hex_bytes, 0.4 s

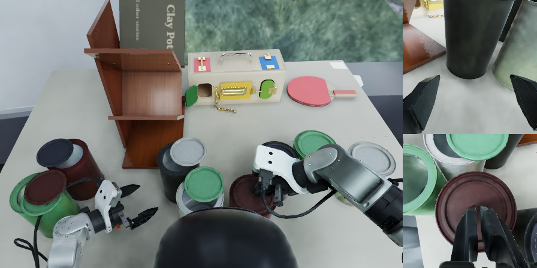R 101 519 287, -64 76 15, 23 -1 97, 6. L -153 600 318, 77 26 59, 63 -11 -77, 81. Camera 674, -2 76 65, 100 3 0

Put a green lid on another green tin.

9B180D7DF80B7E18023D9800800800800800800000
